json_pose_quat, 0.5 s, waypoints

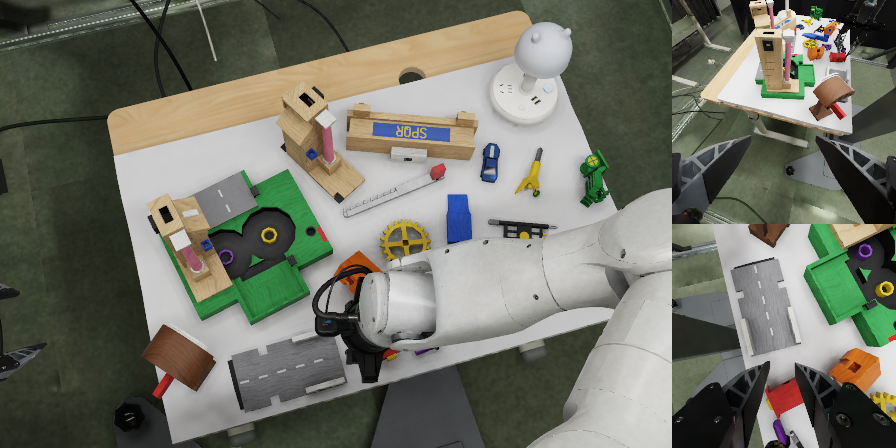R 268 -115 95, 5 25 -97, 97 -23 0, 30. L 389 319 221, 17 -60 -78, -96 -27 0, 80. Camera 83 -37 1230, 31 -8 -95, -26 -96 0
{"right": {"position": [0.268, -0.115, 0.095], "rotation": [0.081, -0.778, -0.615, -0.099], "gripper": 0.030}, "left": {"position": [0.389, 0.319, 0.221], "rotation": [0.200, 0.750, -0.572, 0.264], "gripper": 0.080}}

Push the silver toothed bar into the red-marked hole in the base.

{"right": {"position": [0.331, -0.178, 0.103], "rotation": [0.059, -0.868, -0.479, -0.114], "gripper": 0.041}, "left": {"position": [0.389, 0.319, 0.222]}}
